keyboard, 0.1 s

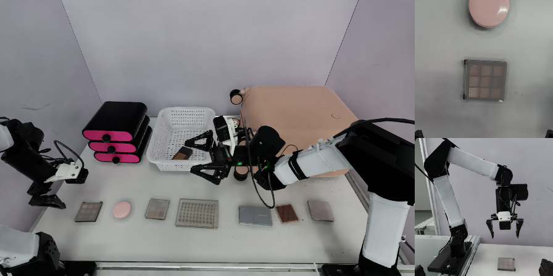R -39 390 370, -96 -21 -19, -20 4 98, 91. L -426 552 373, 27 96 4, 7 2 -100, 91. Camera 682, 0 67 75, 100 0 0

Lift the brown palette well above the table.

R> f1 L> f5 e1
